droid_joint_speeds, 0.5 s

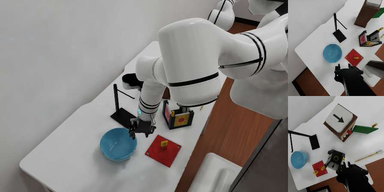R joints 62 84 22 109 56 -61 -57, 256 -76 150, 12 17 -98, -41 -89 -21, 16. L joints -40 -48 153 110 -73 -45 -11, 295 295 186, 20 -7 -98, -69 -72 -9, 43. Camera 53 686 799, 37 -63 -68, -85 -52 1

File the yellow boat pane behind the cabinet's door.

[0.10, 0.38, 0.19, -1.25, 1.15, -0.11, -0.74, 0.75, 0.00, 0.00, 0.00, 0.00, 0.00, 0.00, 0.00, 0.29]
